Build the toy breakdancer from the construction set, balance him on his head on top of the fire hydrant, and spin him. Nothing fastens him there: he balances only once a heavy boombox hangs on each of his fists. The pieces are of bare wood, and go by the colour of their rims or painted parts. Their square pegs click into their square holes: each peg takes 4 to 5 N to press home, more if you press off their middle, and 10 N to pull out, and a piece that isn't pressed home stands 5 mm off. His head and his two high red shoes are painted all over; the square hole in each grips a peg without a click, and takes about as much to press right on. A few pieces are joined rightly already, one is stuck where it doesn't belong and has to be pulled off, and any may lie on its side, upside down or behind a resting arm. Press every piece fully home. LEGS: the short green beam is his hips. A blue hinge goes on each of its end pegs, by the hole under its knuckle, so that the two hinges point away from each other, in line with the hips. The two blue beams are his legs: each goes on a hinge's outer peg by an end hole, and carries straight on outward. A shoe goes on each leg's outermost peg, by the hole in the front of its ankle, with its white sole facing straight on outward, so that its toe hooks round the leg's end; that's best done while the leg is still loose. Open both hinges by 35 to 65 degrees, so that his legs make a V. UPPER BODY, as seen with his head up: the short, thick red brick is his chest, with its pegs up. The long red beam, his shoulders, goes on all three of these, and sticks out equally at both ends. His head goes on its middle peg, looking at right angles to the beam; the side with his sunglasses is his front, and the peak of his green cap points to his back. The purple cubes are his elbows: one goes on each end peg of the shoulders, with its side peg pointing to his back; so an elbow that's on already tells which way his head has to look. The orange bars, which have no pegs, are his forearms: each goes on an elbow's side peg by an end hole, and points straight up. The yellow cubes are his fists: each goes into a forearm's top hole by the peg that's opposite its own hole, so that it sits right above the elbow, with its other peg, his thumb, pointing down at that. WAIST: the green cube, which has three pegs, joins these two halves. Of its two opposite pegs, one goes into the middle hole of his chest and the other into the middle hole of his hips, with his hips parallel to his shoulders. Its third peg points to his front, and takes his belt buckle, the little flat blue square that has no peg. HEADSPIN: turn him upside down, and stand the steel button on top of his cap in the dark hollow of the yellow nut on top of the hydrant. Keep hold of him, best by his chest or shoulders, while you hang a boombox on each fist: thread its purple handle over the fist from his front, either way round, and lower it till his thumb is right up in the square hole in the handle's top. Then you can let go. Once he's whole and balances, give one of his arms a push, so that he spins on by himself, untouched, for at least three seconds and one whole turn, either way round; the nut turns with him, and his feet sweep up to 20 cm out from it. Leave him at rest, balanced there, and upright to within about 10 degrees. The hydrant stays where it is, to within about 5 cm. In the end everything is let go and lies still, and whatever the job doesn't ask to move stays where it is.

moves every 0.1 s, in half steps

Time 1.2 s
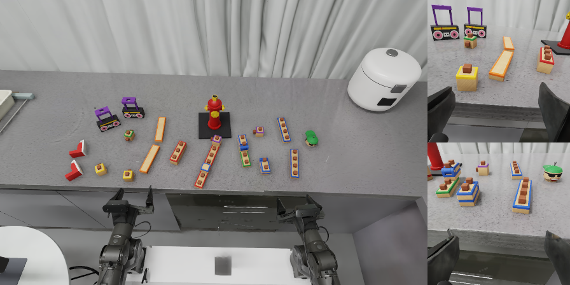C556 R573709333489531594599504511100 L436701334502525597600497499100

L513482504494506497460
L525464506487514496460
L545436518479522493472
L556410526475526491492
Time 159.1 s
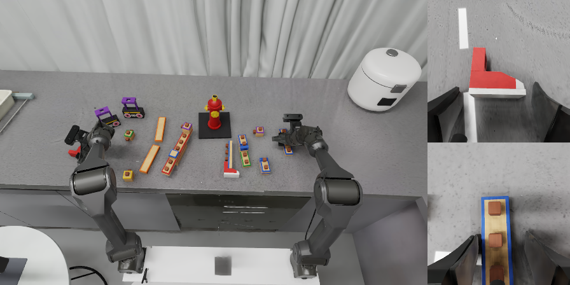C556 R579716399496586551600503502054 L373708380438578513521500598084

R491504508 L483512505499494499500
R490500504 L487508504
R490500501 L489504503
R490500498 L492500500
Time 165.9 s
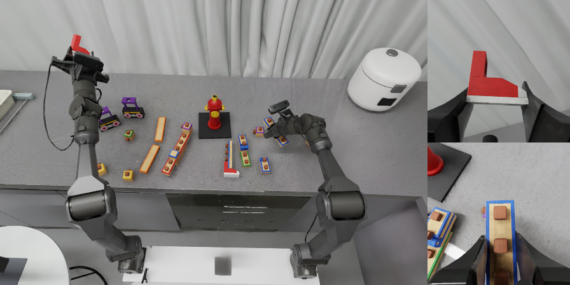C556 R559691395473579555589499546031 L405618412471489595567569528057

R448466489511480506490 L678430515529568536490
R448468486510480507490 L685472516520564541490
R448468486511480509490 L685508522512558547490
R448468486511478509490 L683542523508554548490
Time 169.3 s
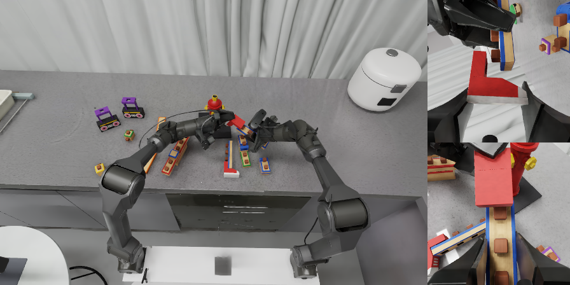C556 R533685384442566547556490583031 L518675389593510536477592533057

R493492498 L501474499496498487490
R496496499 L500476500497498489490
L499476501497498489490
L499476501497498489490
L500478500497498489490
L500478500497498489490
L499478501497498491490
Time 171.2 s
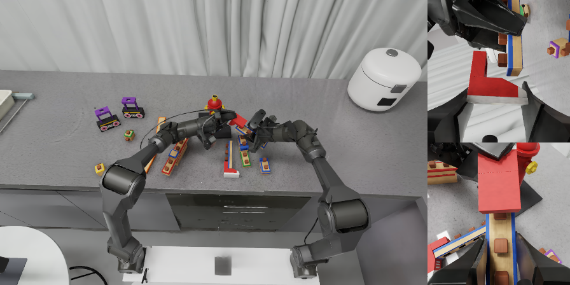C556 R532684383441565548556490582031 L520673388593506536482593532057

L513502496
L508502500
L504502501
L501502504
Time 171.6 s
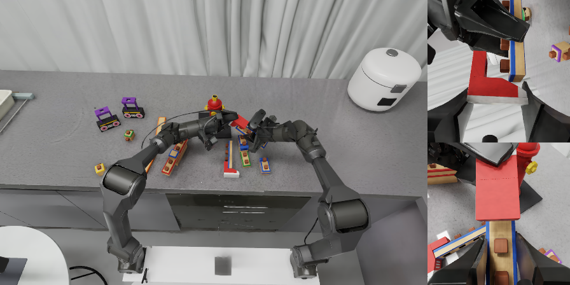C556 R532684383441565548556490582031 L521673387594506535482593532057

L501502504
L501502504
L500502506
L501502504
L500502506
L500502506
L501502504
L500502506
L500502506
L501502504
L500502506
L500502506
L501502504
L500502506
L501502504
L501502504
L500502506
L500502506
L500502506
L500502506
L500502506
L501502504
hold
L500506503
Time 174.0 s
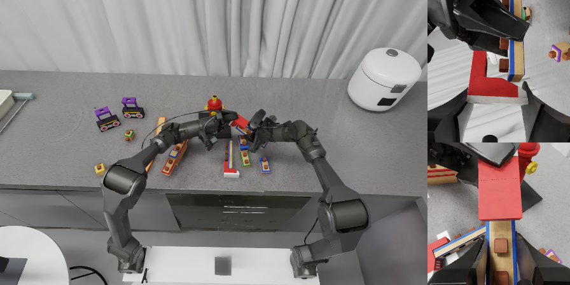C556 R532684383441565548556490582031 L521674387593506535483594531057

L500510503499500501490
L500512503
L500514503497500503490
L500516500
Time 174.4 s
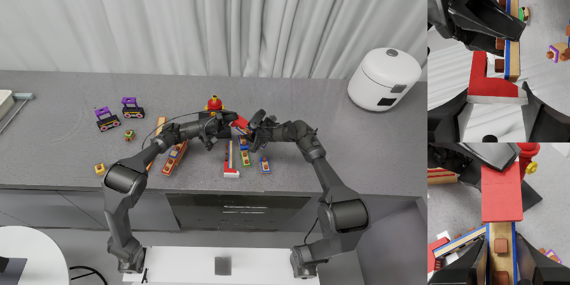C556 R532684383441565548556490582031 L522675388593506535483594530057

L500512500
L500510500
L500506500
L499504499
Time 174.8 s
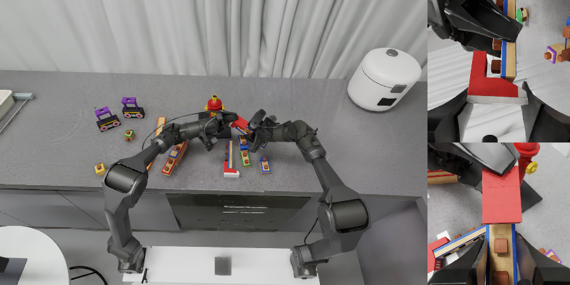C556 R532684383441565548556490582031 L522676388593507535482594529057

L499504499
L499504499
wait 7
L499502499499500501490
L499504499
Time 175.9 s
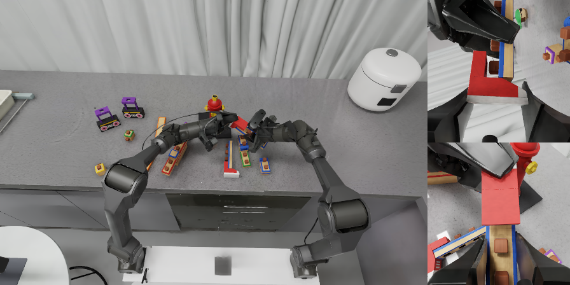C556 R532684383441565548556490582031 L521677388593507535482594529057

L497508500
L497510503496500501490
L496512504
L496514504
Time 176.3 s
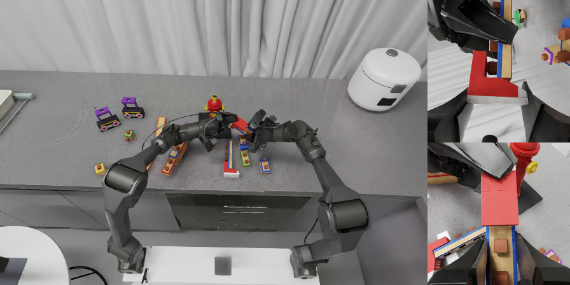C556 R532684383441565548556490582031 L521677388593508535482594528057

L496514504
L497512503
L499508501
L497504503
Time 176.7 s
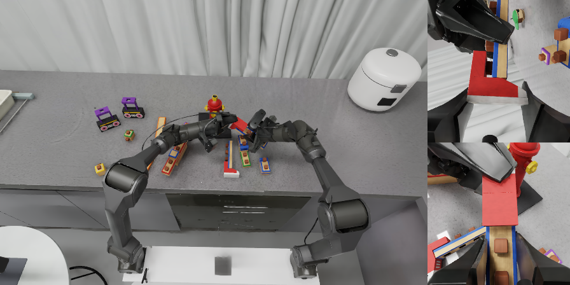C556 R532684383441565548556490582031 L521678388593508535481594527057

L499504501
L499504501
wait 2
R500484503504500501490 L493530510494498506490
R499470504508500503490 L487554515491496511490
R499460504510502504490 L487568518488494514490
R499460504510502504490 L487568518488494514490
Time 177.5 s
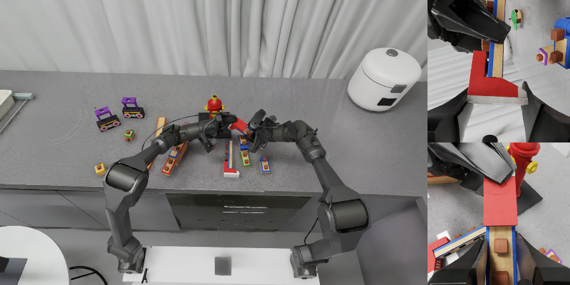C556 R532684383441565548556490582031 L521680388593509535481595526057

R497452506511502506490 L485576520488492517490
R496446507514502506490 L484582521487492518490
R497440508515502507490 L481590524487490521490
R497436508517502509490 L481596527487490521490
R497434508518502507490 L481598527485490522490
R497434508518502507490 L481596524487490521490
R497434508517502509490 L481596524487490521490
R497436508517502509490 L480596525487490521490
R497436508517502509490 L481596524487490521490
R496430510518502507490 L481602527485490522490
R496426510520502509490 L480608528484490524490
R496424510521504510490 L478612529484488524490
R496420510521504510490 L477616531484488527490
R496418510521504510490 L475618532484488527490
R496418510521502510490 L477618531484488527490
R496418510522502509490 L477616531484488527490
R496418510522502509490 L475616532484488527490
R496418510521502510490 L474616531484488527490
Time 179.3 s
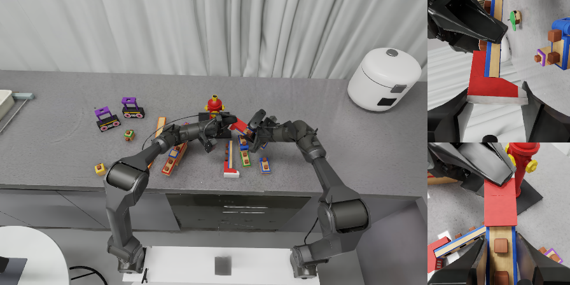C556 R532684383441566548556491582031 L521680388593509534481595525057

R496418510521502510490 L474616531484488527490
R496418510522502509490 L474616531484488527490
R496418510522502509490 L474616531484488527490
R494418511522502509490 L474616531484488527490
R496428510520502509490 L478600526487488524490
R497438508518502507490 L483586522488490520490
R496448507514500506490 L486570517491492517490
R497458506513500504490 L488558514493494513490
R497464506511500503490 L490548510494494511490
R497468506508500503490 L490542510496494510490
R499472504508500503490 L491536508496494510490
R499476504507500502490 L493532507497496508490
R499480504507498502490 L494528506496496507490
R499484504 L496522504497496506490
R500486503506498500490 L494516503499496504490
R500490503 L496512501
R500488503 L496512504
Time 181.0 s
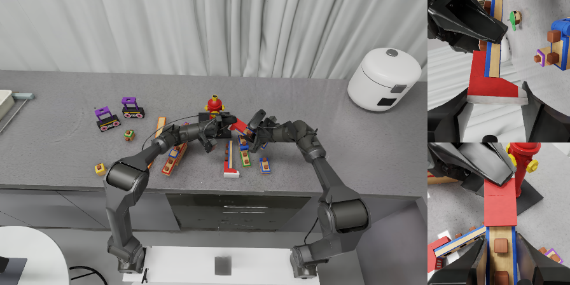C556 R532685383441566547556491582031 L521681388593509534481595525057

R500488503 L494512506
R500488503 L494512506
R500488503 L494512506
R500488503 L494512506
R500488503 L494512506
R500486503 L494512506
R500488503 L494512506
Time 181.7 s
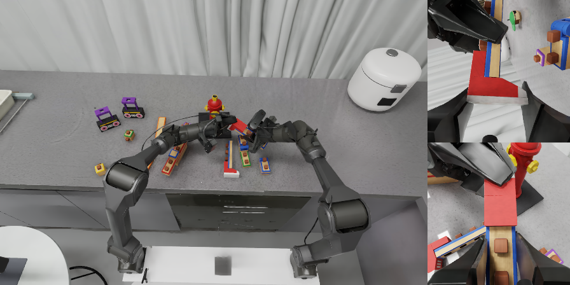C556 R532685383441565547555490583031 L521680388593510535481595525057

R500490503 L497512506
R501490504 L497512506
R501490504 L497512506
R501490504 L497512506
R501490504 L497512506
R501490504 L497512506
R500490503 L497512506
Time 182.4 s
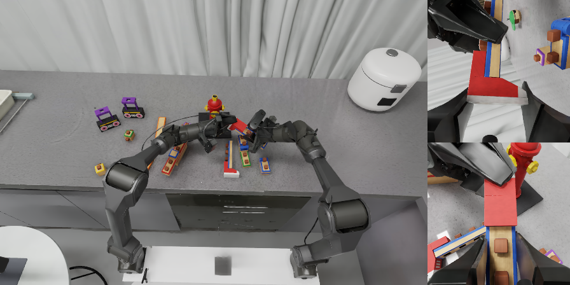C556 R532685383441565548555490583031 L521680388593510535480595525057

R501490501 L497512503
R501492501 L497510503
R501492501 L499510501
R501492501 L499510501
R501492501 L499510501
R501492501 L499510501
R501492501 L499510501
R501502501497500500490 L501496499501502499490
R503510500496500499490 L504484496501504496490
R503516500494500497490 L506478494503504494490
R503518500494500497490 L506472492504504493490
R501518499493500498490 L506472492504504493490
R503522497492500497490 L506468492504504493490
R504526499492500497490 L506462492506504492490
R504530499490500496490 L506456492507504490490
R503534497490498496490 L507452490507504490490
R503536497489498494490 L509448489509506489490
R504536499489500494490 L509450489509506489490
R503534497490500496490 L507450487507506487490
R504534496490498496490 L507448487507506487490
R504534496490498496490 L507448487509506489490
R504534496489500494490 L507448487509506489490
R504534496489500494490 L507448487507506487490
R504534496490500496490 L507448487507506487490
R504534496490498496490 L507448487509506489490
R504534496490498496490 L507448487509506489490
R504534496489498494490 L507448487507506487490
R504534496489500494490 L507448487507506487490
R504534496490500496490 L507450487509506489490
R504534496490498496490 L507448487509506489490
R504534496489498494490 L507448487509506489490
R504534496489498494490 L507450487507506487490
R504534496490500496490 L507450487507506487490
R504534496490498496490 L507448487509506489490
R504534496489498494490 L507450487509506489490
R504534496489500494490 L507450487509506489490
R504534496490500496490 L507448487509506489490
R504534496490498496490 L507448487509506489490
R504534496490498496490 L507450487509506489490
R504534496489500494490 L507448487509506489490
R504534496489500494490 L507450487509506489490
R504534496490498496490 L507448487509506489490
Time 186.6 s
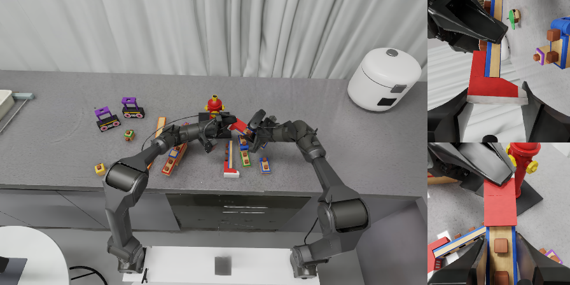C556 R532685383441565547555490583031 L521680388593510536480595525057

R504534496490498496490 L507448487509506489490
R504534496490498493490 L509448486509506489490
R504534496489498494525 L509448486509506489490
R503534494490498496525 L507448487509506489490
R504534496490498496520 L509448486509506489490
R503538494489498494500 L510446485507508487490
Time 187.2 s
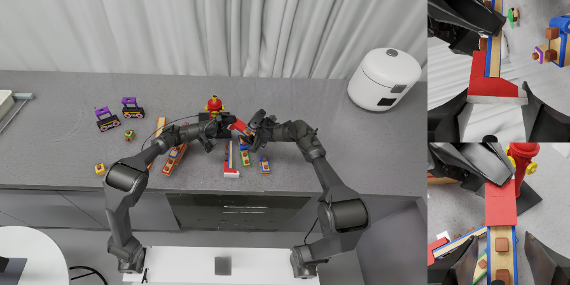C556 R532684384441565548555490583054 L520681389592511537479595525057

R503538494489498494500 L510446482507508487490
R503538494489500494500 L510446482507508487490
R503538494489498494500 L510446482507508487490
R503538494489498494500 L510446482507508487490
R503538494489498494500 L510444482507508487490
R503538494489498494500 L510448482507508487490
R503538494489498494500 L509456486506508489490
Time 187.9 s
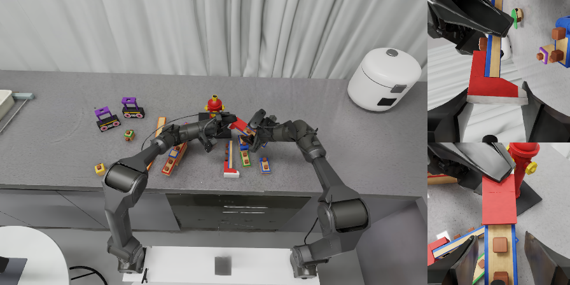C556 R532684384441565548555490583054 L521679388593509536481595526057

R503538494489498494500 L509464489506506492490
R503534494490498496500 L507468490506504492490
R502528493492498497500 L506470492504504493490
R502518493494500497500 L506470492504504493490
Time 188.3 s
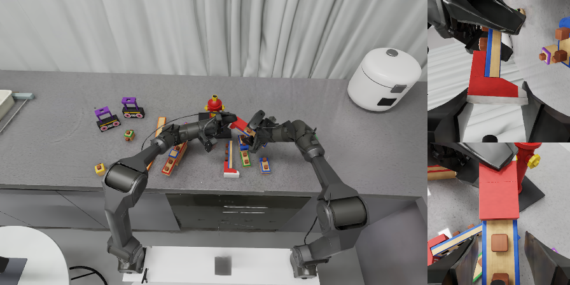C556 R533687384442567546555491583054 L521678388593508535482595526057

R502514493 L506470492504504493490
R500514494 L506472492504504493490
R499512493 L507472490504504493490
R499512493 L507470490504504493490
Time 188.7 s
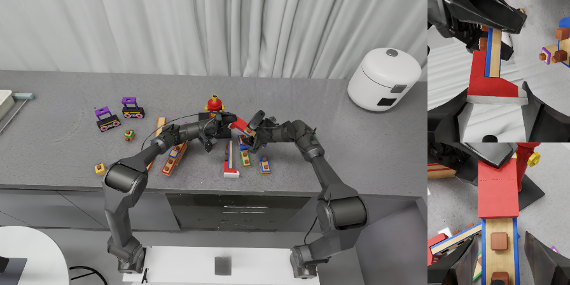C556 R533687384442568546555491583054 L521678388593508535482595526057

R499512493 L506470492504504493490
R497510494 L507472490504504493490
R497510494 L506472492504504493490
R497510494 L506470492504504493490
R497510494 L506472492504504493490
R497510494 L506472492504504493490
R497510494 L506472492504504493490
R497510494 L506470492504504493490
R497510494 L506472492504504493490
R499508496 L506474492506504494490
R500506497 L506476492504504496490
L504476493504504496490
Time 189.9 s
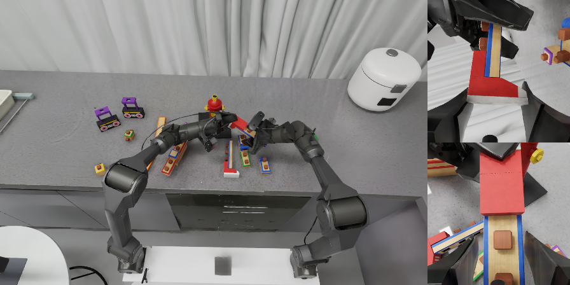C556 R533688383442568545555492583054 L521677388593507535483595527057

L504476493504504496490
L504478493504504496490
L504480493504504496490
L504480493504504496490
L504480493
R522474482 L504482493
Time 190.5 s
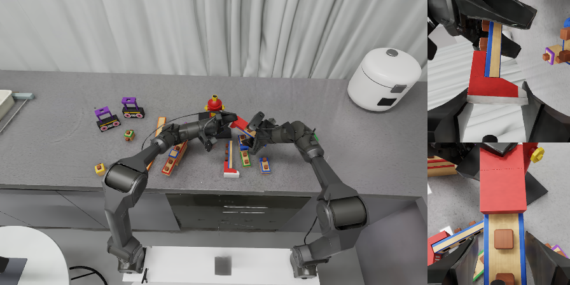C556 R533689383442568545555492583054 L521676388594507535483595527057

R543448467 L504482493
R591418465510516499500 L510482504497498494490
R626396473521530499500 L514482517490492493490
R638396481530542496500 L522480534482484490490
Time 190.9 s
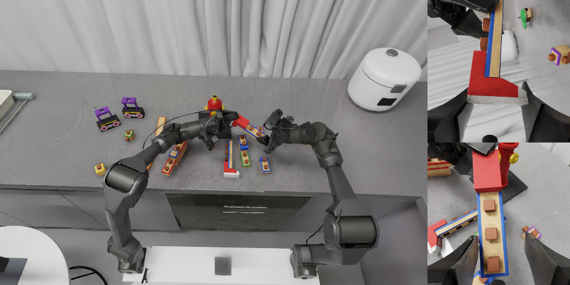C556 R548676379448565555563485576054 L523674389593505536485596526057

R633412480528546495500 L526486547475476488490
R604438484521538496500 L531492561464468482490
R579456490517532497500 L536498569455464479490
R567464494517528497500 L537500567450462476490
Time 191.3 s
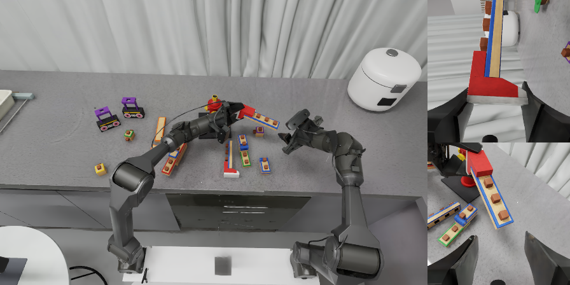C556 R564665375461559571575475561054 L529672397586505551491599505057

R567464494517528497500 L536500560447464474490
R552472500513522499500 L534504550448466472490
R537482506509516497500 L535504542448466472490
R522492512504510499500 L535508530450468474490
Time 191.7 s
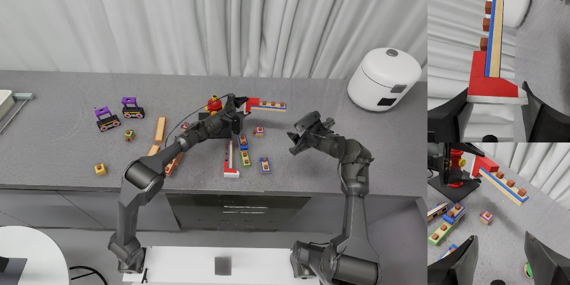C556 R569661373468555577579471553054 L536674406574512566508596474057

R518496513503508500500 L535508519450470474490
R518496513504508501500 L535512508452472474490
R518494513504508501500 L535512502452474474490
R534484506508514500500 L537516492454476475490
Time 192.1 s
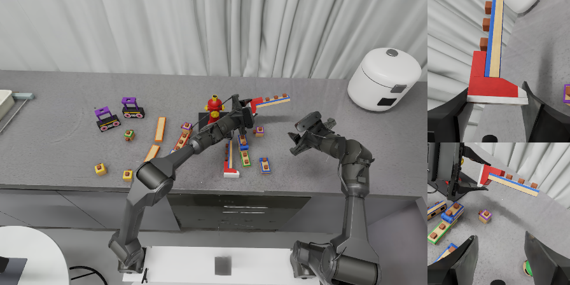C556 R571661372470555578580471552054 L542679408563524574529581449058

R548472498514522497500 L538516485452476476490
R565466490518528496500 L541516474454478478490
R575464486520534495500 L543516467455478479490
R581470483520536495500 L542516457455478479490
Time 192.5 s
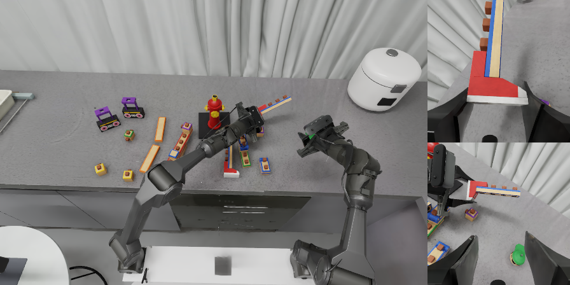C556 R578656368481549585585465539054 L548687405554542573549555432058

R580474482518538496500 L542518451457478481490
R582490485516540496500 L544520441455480482490
R584502486514540497500 L544520436455480485490
R588520487513542496500 L541522424455480488490
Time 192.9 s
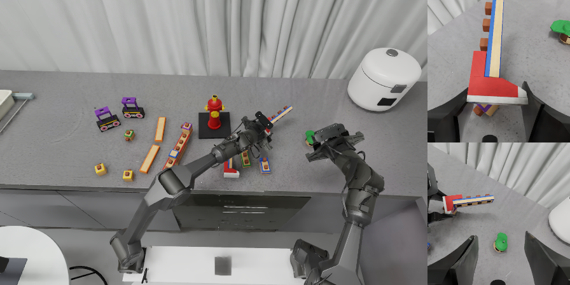C556 R589655363498544590590461521054 L556696394549560563564523427058

R589530486513542496500 L538522419455480491490
R582530487510538496500 L531518423462482495490
R575526489510536496500 L525512431468486498490
R567518491509530494500 L514516456482490504490
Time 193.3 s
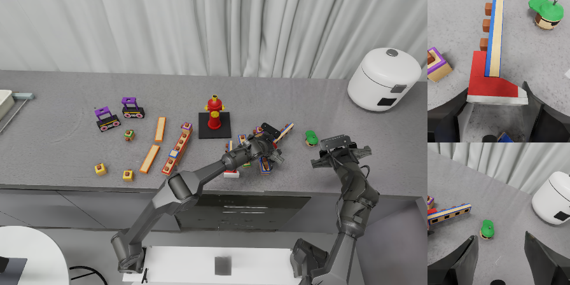C556 R598661359513540591592460504054 L562704380546575547573499432058

R560514493509528494500 L506522480493494507490
R551508495509522494500 L499520501504498510490
R544504499507518496500 L494514514510500510490
R538500502506514494500 L493498518513502507490
